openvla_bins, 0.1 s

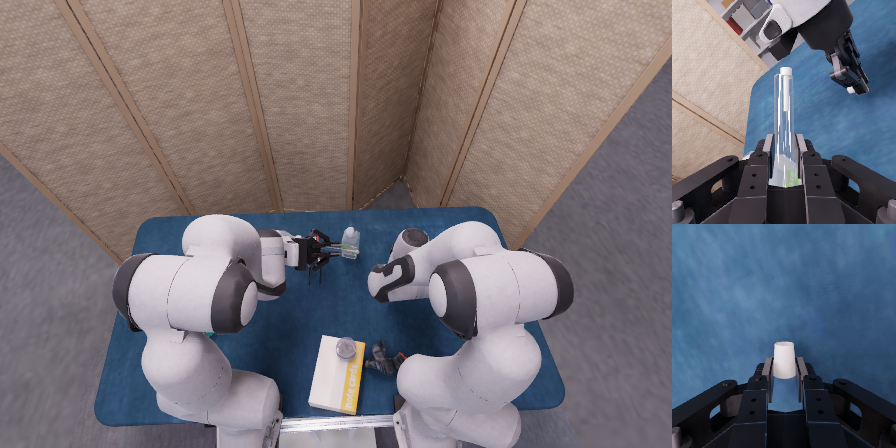R 187 222 1230, -6 57 82, 95 29 -14, 18. L -4 79 1164, 88 0 48, -3 100 6, 17. Camera 1205, -1 -56 -83

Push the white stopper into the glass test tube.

116 121 118 119 112 123 1 127 131 129 132 133 144 0
